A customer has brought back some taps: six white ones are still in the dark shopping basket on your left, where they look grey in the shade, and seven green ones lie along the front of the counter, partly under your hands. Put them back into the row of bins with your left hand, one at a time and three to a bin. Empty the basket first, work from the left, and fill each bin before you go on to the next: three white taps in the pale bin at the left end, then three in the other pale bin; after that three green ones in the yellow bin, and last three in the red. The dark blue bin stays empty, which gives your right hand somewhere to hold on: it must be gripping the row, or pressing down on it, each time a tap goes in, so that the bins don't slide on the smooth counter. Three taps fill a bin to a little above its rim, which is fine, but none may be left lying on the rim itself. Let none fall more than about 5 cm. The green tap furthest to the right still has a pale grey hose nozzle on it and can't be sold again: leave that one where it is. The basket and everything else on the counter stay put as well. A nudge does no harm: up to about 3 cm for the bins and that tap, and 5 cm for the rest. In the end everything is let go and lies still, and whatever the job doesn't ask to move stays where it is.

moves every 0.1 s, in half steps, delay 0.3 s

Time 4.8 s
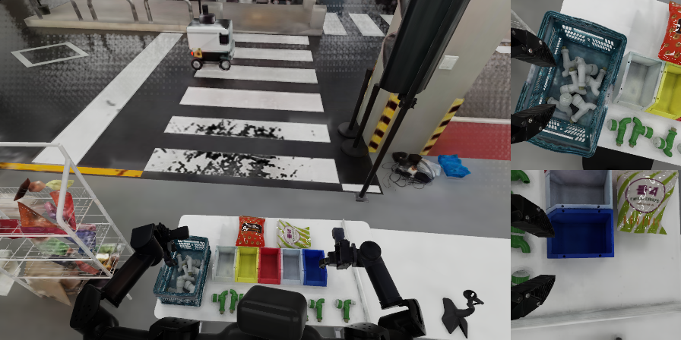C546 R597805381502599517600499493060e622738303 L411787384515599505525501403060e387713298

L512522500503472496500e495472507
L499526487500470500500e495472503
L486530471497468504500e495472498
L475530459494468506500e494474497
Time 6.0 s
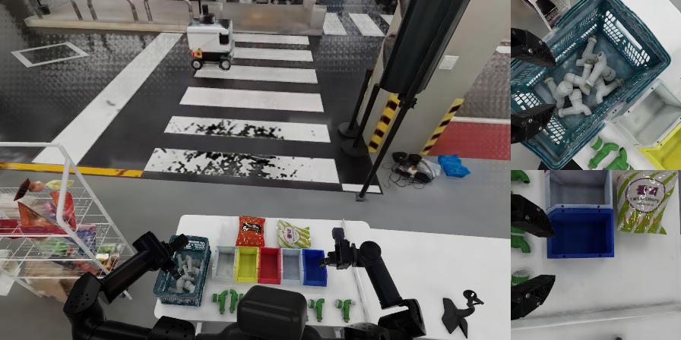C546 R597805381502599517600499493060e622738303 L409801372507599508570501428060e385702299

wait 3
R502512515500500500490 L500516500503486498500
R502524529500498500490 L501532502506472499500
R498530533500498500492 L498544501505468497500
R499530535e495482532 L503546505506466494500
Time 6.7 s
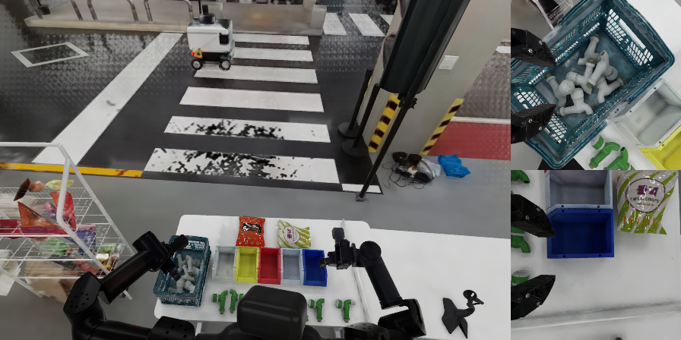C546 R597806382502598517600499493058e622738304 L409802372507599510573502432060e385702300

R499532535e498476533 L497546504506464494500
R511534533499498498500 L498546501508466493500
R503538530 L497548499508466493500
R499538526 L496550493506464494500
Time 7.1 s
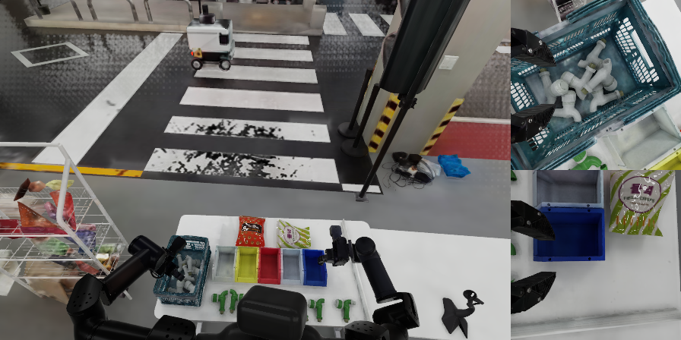C546 R597812390502598518600499494050e619737310 L409810373507598517588502452060e386704299

R497542520499498498500 L496552493504468495500
R498544517 L498556492503474494500
R498548508e491494517 L499558494503486496500
R499548503e492496511 L498562492
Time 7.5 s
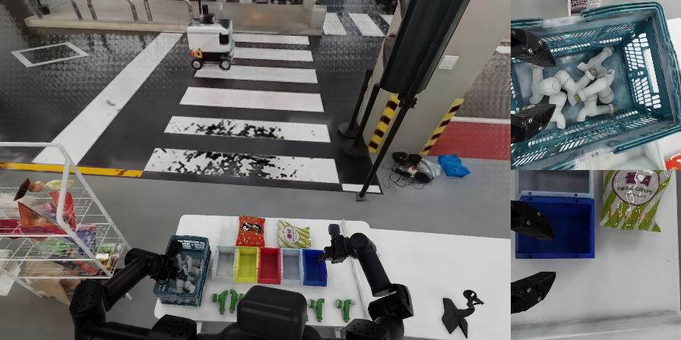C546 R598820395501598518600499495050e616735315 L409819373506597524597500476060e386707298

R507548496 L501552493
R503546496 L501544493
R496528497498498501460 L500524496498500501464
R496510497498500501460 L503510496497500499464
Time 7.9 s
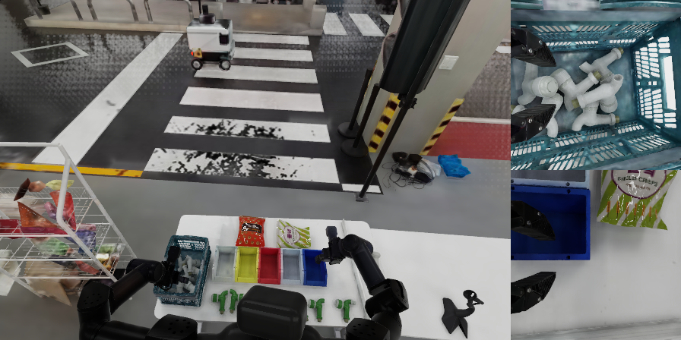C546 R598829397502598518600499496050e614735318 L409830373506596526598499482060e387711299

R500500500500500500460 L500502500500500500473
R497502499500500500478 L500502500500500500486
R499502498499500498490 L502502499500500500486
R498502497500500500490 L502502499500500500486
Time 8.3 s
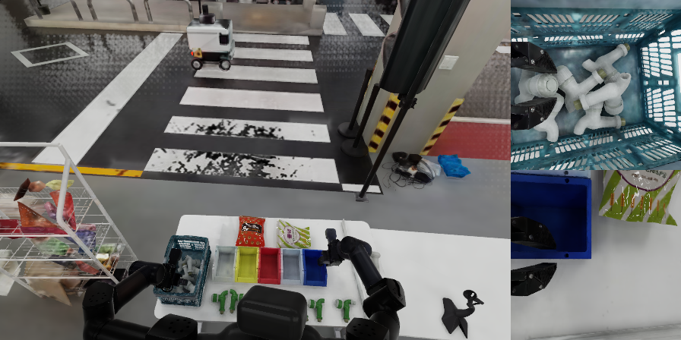C546 R598832397501598518600500496010e612735318 L409833373506597525598499482039e388713301

R498502497500500500490
R499502498 L512482500
L524464502
L533440509
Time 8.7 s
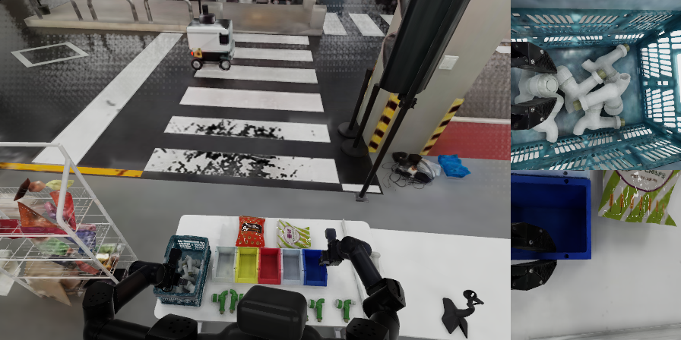C546 R598832397502598518600499496010e612735318 L409833373506597525598499482039e388713300

L530428513
L525434511
L515432510502506499490
L508426507500510500490
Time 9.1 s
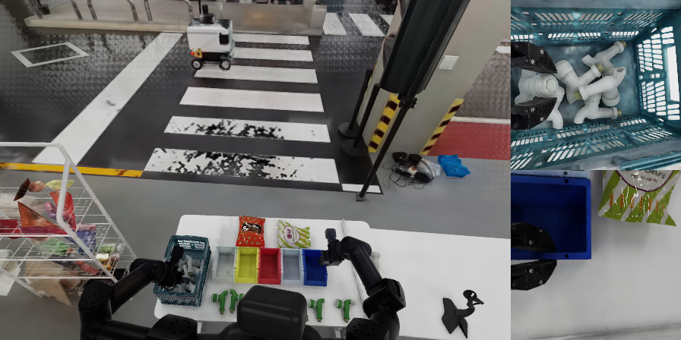C546 R598832397502598518600499496010e612736318 L414824372506597524598499483039e387710299

L501432511503508501490
L510440513504514503490
L511448508499520503490
L513450511501520502490
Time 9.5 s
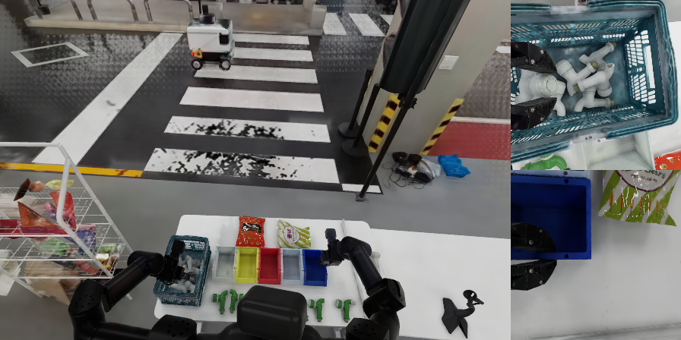C546 R598832397502598518600499496010e612736318 L416811373506597524597499478039e385705298

L510462513501512502490
L512472509501510502490
L512478509501510502490
L512480509501510502490
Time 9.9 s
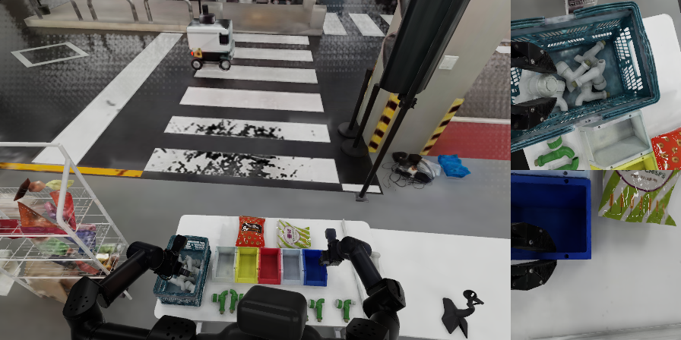C546 R598832397502598518600499496010e612736318 L418803373507597522594501466039e385703298

L512482509502508499490
L511482508502506499490
L508482507501506502490
L509482509501508502490
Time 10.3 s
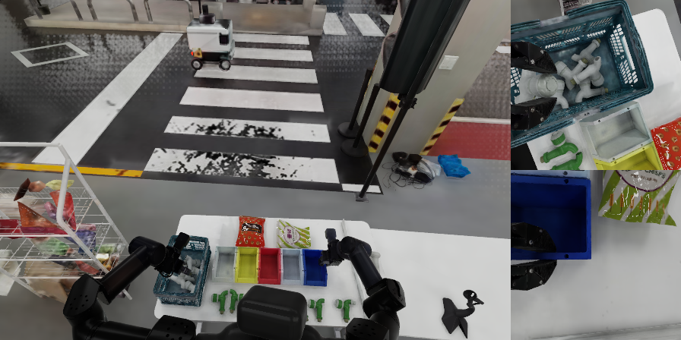C546 R598832397502598518600499496010e612736318 L420800374508597521592501460039e385703299

L509486509503506501490
L505492504
L502494503
L499496503
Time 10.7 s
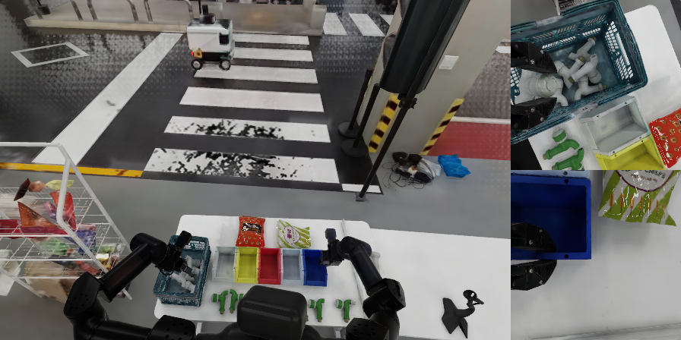C546 R598832397502598518600499496010e612736318 L421798375508597521590502457039e385702300

L499496503
L499496503
L500496504
hold
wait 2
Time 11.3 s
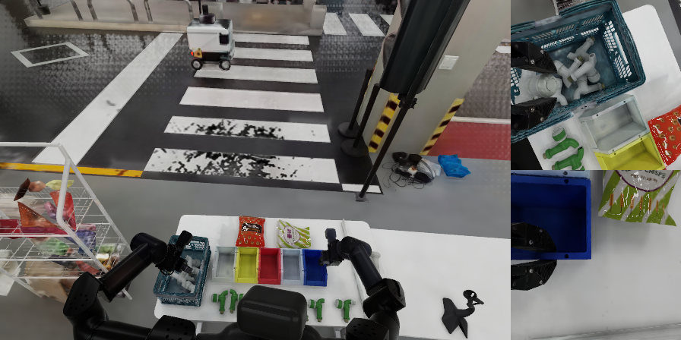C546 R598832397502598518600499496010e612736318 L421797375508597522590502456039e385702300

hold
L508478502498510501490
L517454506497518504490
L543456519500526504490
L562472525498530505490
L574490521496532505490
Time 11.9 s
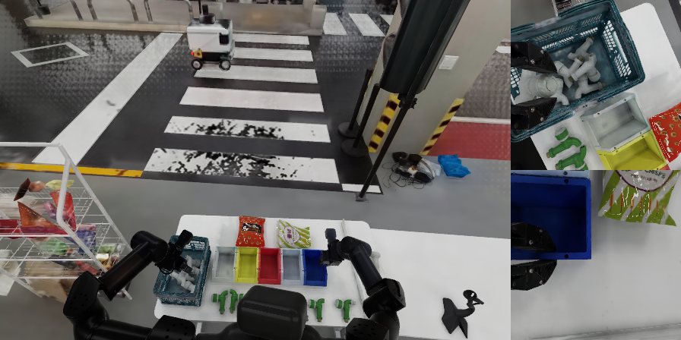C546 R598832397502598518600499496010e612736318 L423793375508598520587503451039e387702303

L571496524497532504490
L569502521497530504490
L571502520497530504490
L571502520497532502490e537482557
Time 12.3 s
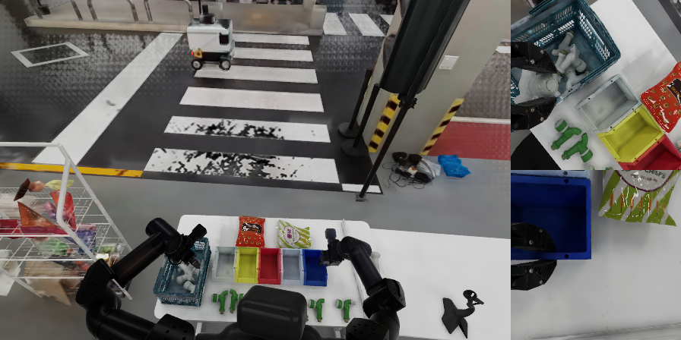C546 R598832397502598518600499496010e612736318 L435789381509598517574505433039e392703313

L569504521495532503490e538474556
L559510524497532506490
L563516522497532504490
L560528517497530504490
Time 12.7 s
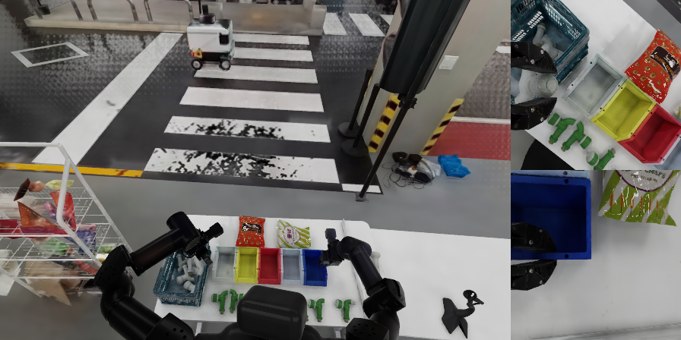C546 R598832397502598518600499496010e612736318 L450790385510599512557504418039e399703324

L555536517497530504490
L546548513497530502490
L538558511497530502490
L523568503496530505490
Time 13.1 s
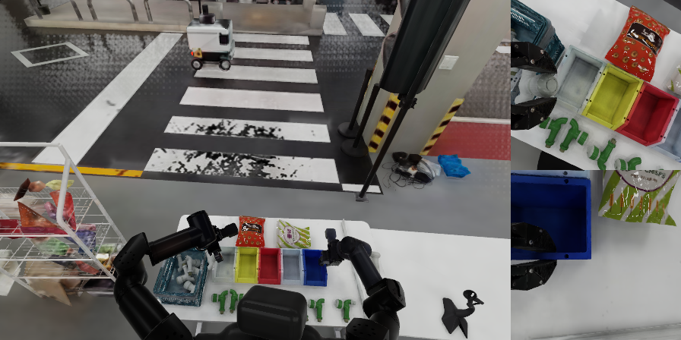C546 R598832397502598518600499496010e612736318 L464794390511599509536504407039e408701333

L516572500495530503490
L503578496497524502490
L494582494497518502490
L495582491497508502490
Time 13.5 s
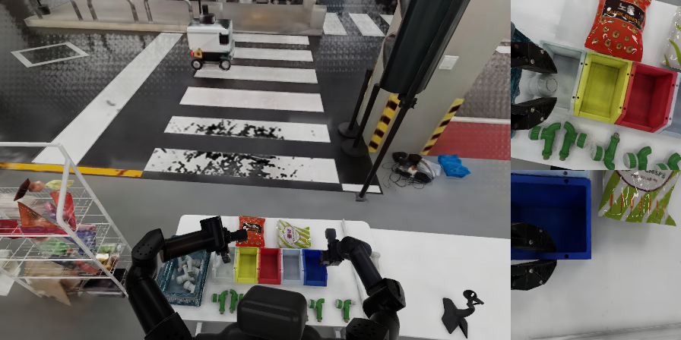C546 R598832397502598518600499496010e612736318 L471806393512599505513504401039e415704338

L496580493
L496578493
L493580492
L494566494
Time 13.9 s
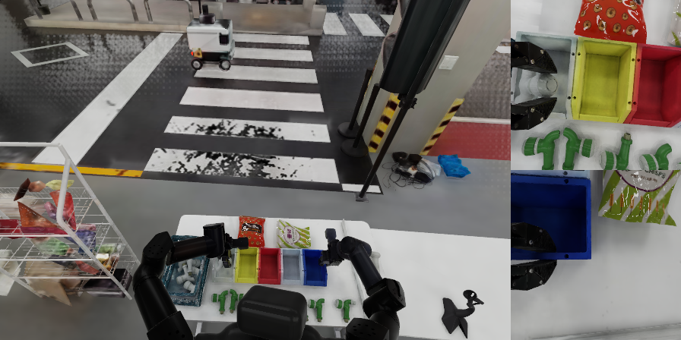C546 R598832397502598518600499496010e612736318 L471821393511599504506503400039e419710339

L496554493
L498528497498500501515
L497510495498500501515
L496500497500500500513
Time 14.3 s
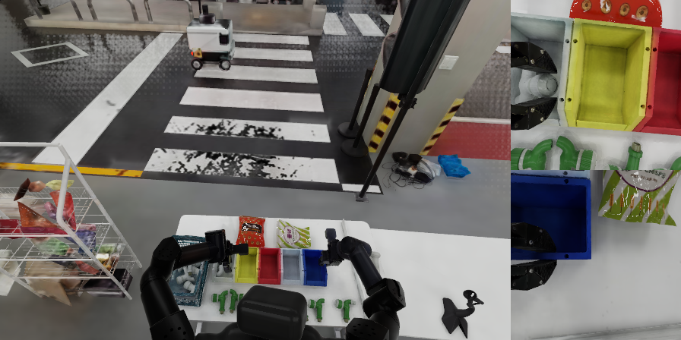C546 R598832397502598518600499496010e612736318 L471833393511599504506503400039e423716339

L498496497500500500505
L499472498
L499448498
L493434499500492500522
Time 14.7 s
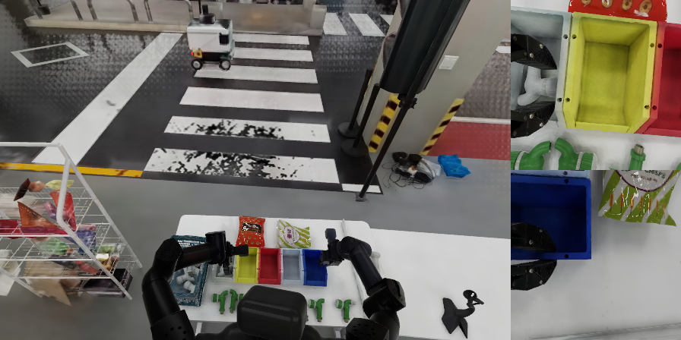C546 R598832397502598518600499496010e612736318 L470834392511599503506502400052e423717339

L486432499500482500522
L465432499502472499517
L446432498503466496506
L432432497503462496500
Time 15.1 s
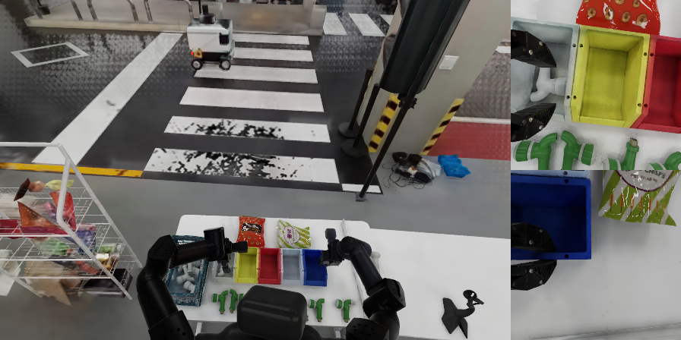C546 R598832397502598518600499496010e612736318 L468822392510599503512502401069e417711337

L432432497503464496500
L432430497503464496500
L430430498503462496500
L431430500503462496500
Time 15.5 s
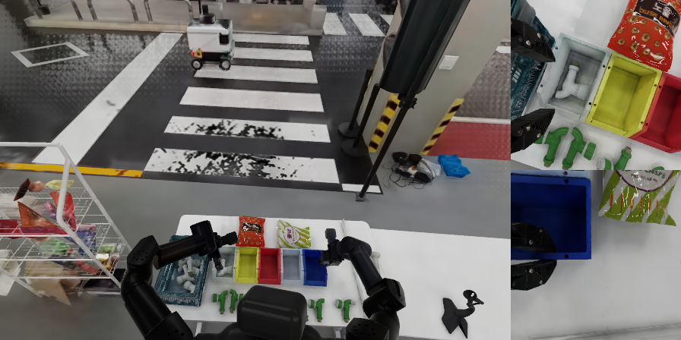C546 R598832397502598518600499496010e612736318 L455809391511599508538503407074e407706331

L431432500503462496500
L436436499503466496500
L437440498503468496500
L465466499501482497500
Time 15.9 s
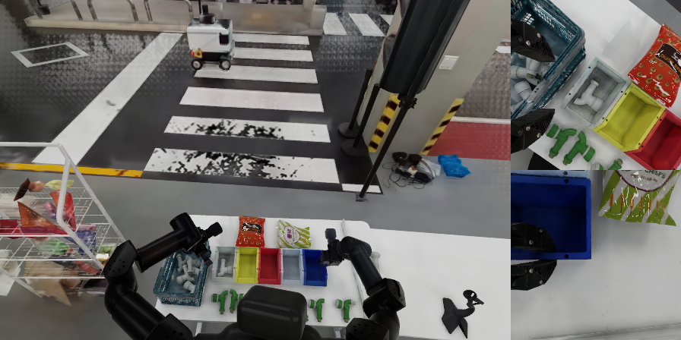C546 R598832397502598518600499496010e612736318 L440795390511599512562503422074e398701323

L488488502
hold
hold
hold
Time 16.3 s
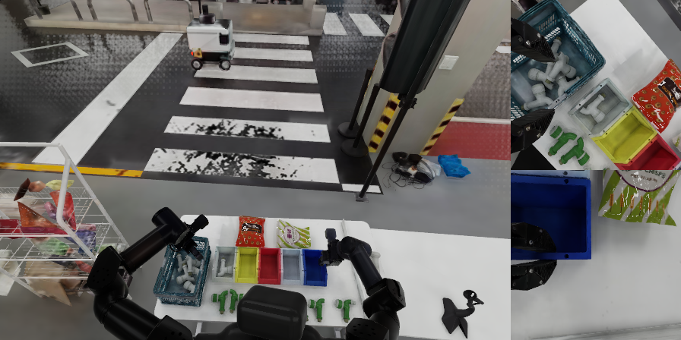C546 R598832397502598518600499496010e612736318 L433787390511598514572502431074e394699318

hold
L498504501500498500500e500502500
L495510507499490498500e502506503
L491520512500480496500e506514506
L485528518499470494500e508520507
L479536519496462493500e510526510
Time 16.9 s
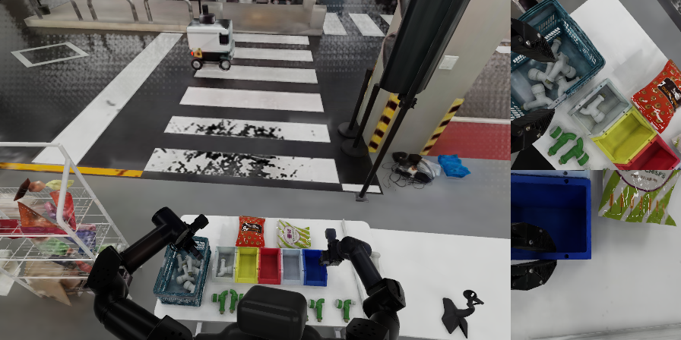C546 R598832397502598518600499496010e612736318 L432788391511598514574502433074e395700319

L474540519493456492500e514530513
L469546515492452493500e515534510
L465550508490448494500e516538507
L463554495487446493500e514540504
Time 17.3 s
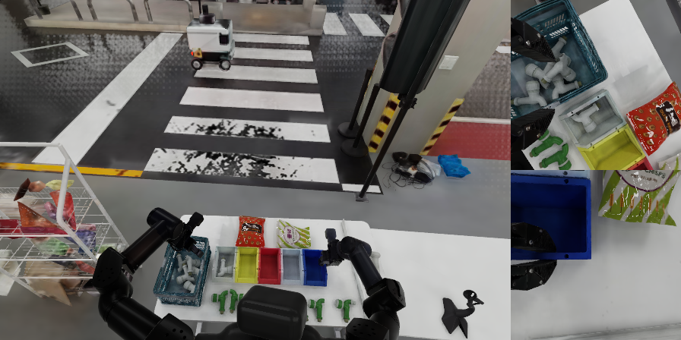C546 R598832397502598518600499496010e612736318 L429794395511598515589497454074e397704321

L460554486484446493500e513540502
L460552479483450494500e513538499
L465548474484456495500e513534499
L471540473484462495500e511528499
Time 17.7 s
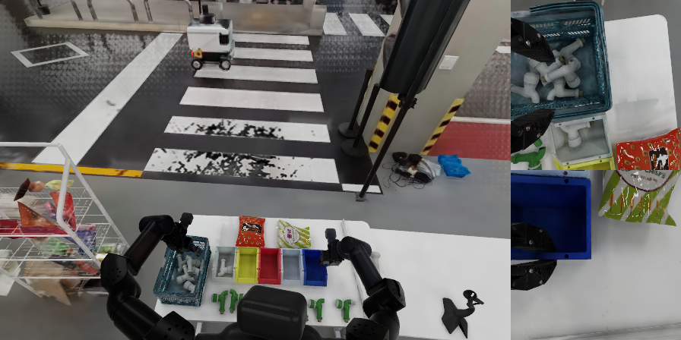C546 R598832397502598518600499496010e612736318 L422803395510599511599491490074e400711322

L479532475486472496500e509522500
L487520485492484498500e506514499
L495510491496494500500e502506499
L501502497
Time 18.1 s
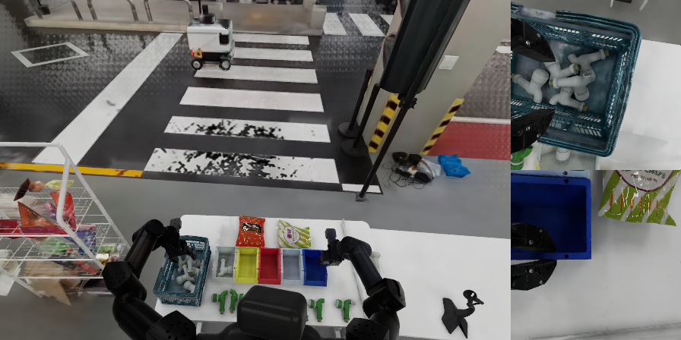C546 R598832397502598518600499496010e612736318 L416811390511599503598488518074e402717322

hold
hold
hold
hold
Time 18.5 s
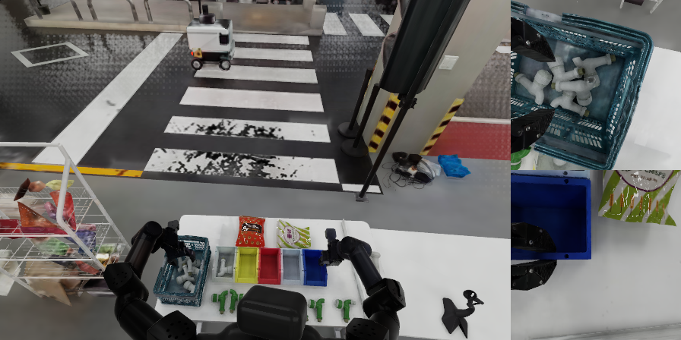C546 R598832397502598518600499496010e612736318 L416812389511599501597489521074e402718322

L503522498503498498474
L505544497508498498474
L504562491509500500480
L508564493510502497493
L509554495508500498500
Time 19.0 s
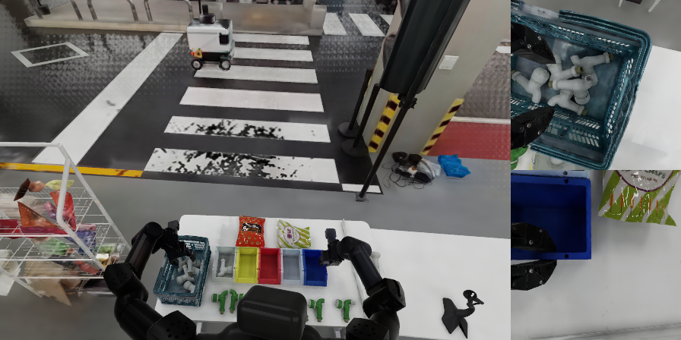C546 R598832397502598518600499496010e612736318 L416816390512599505597487521055e402719321

L506546494506500499500
L506540494506500499500
L504536495504500500500
L504532495
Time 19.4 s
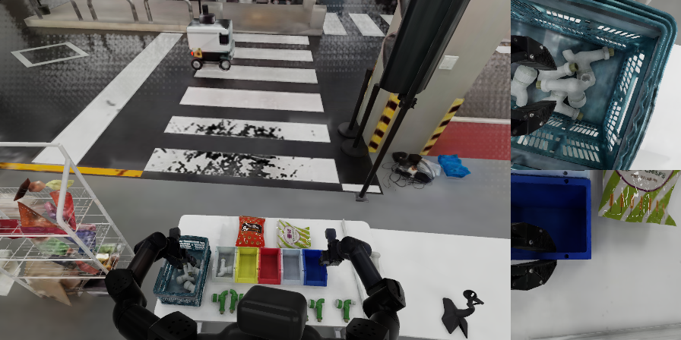C546 R598832397502598518600499496010e612736318 L417827390514598512597484520049e401723318

L505530497
L503520496500500500460
L500508496500500500460
L498502497500500500470
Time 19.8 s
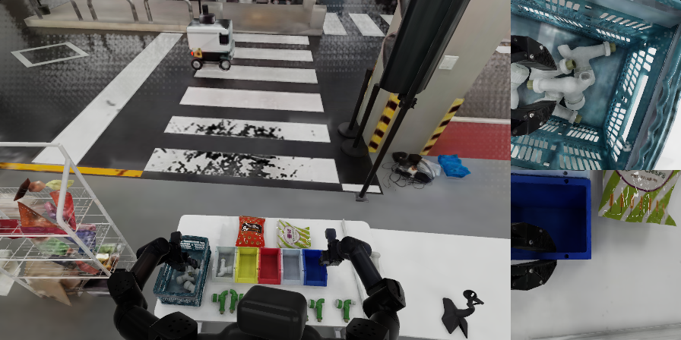C546 R598832397502598518600499496010e612736318 L419833390514598514597483520049e402725317

L499502498500500500484
L499502498500500500484
L499502498500500500484
L499480498
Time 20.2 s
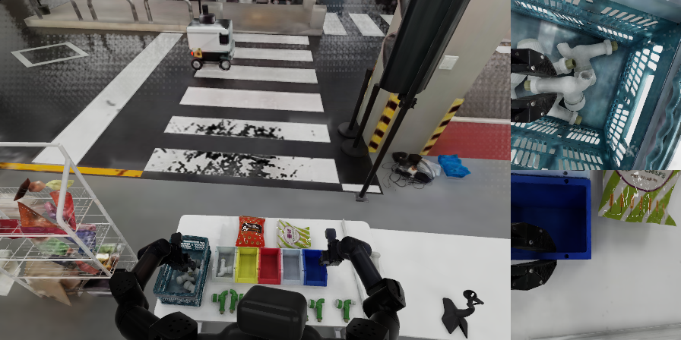C546 R598832397502598518600499496010e612736318 L419834389514598514597483520025e402725316

L499458498
L499424503
L503404505
L502392512
L503392510
L508390509503500501490
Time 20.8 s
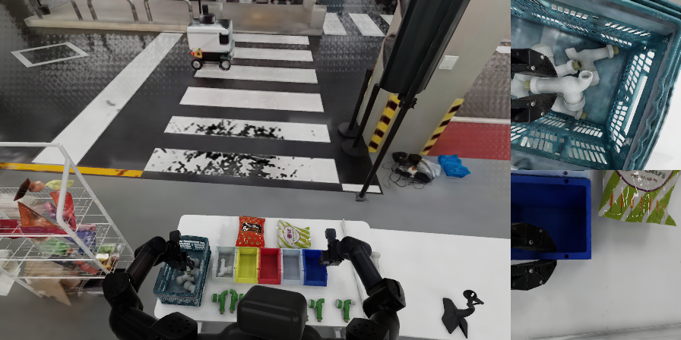C546 R598832397502598518600499496010e612736318 L418821388514598513597484521025e398721314

L511392508501498502490
L527406508499498503490
L537420509
L529454507
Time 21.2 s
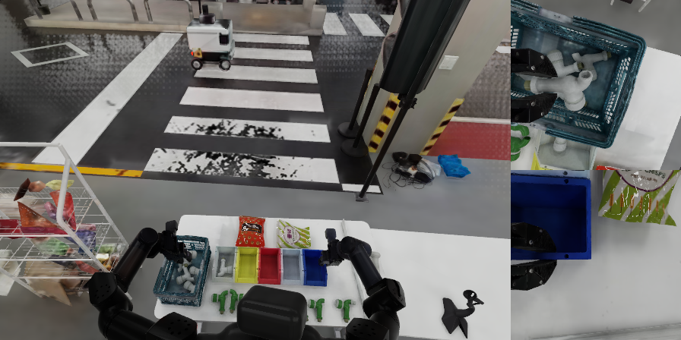C546 R598832397502598518600499496010e612736318 L419800388513598512596485522025e393714311

L507482505
L497496504
L499496503
hold
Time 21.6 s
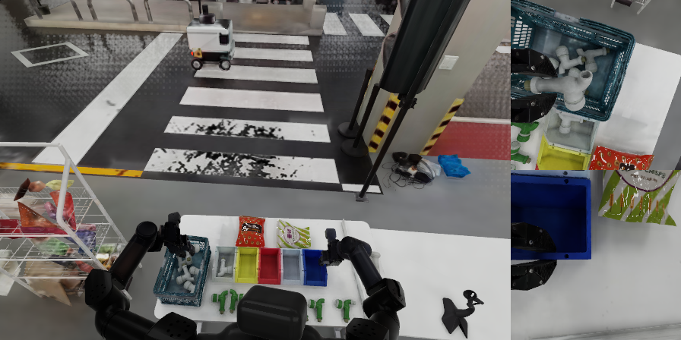C546 R598832397502598518600499496010e612736318 L424790389512599512597486522025e392712311

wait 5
L514480504499498503490
L526460506
L551478513498500501490
L561508514497498504490
L569526512
